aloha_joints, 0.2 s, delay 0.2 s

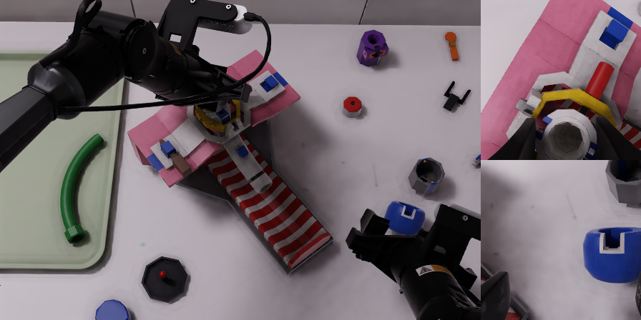R joints 48 84 -13 70 -33 -9, 244 -193 82, 72 7 -69, -21 -93 -32, 74. L joints -28 110 -85 -13 44 -2, 401 52 167, 30 -34 -89, -35 -91 23, 34. Camera -28 -8 864, 43 2 -90, 2 -100 -1
[-0.487, 1.923, -1.485, -0.225, 0.764, -0.036, 0.34, 0.842, 1.474, -0.230, 1.223, -0.583, -0.157, 0.75]

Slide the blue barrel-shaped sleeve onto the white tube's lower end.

[-0.487, 1.923, -1.485, -0.225, 0.764, -0.036, 0.23, 0.866, 1.503, -0.184, 1.266, -0.678, -0.244, 0.75]
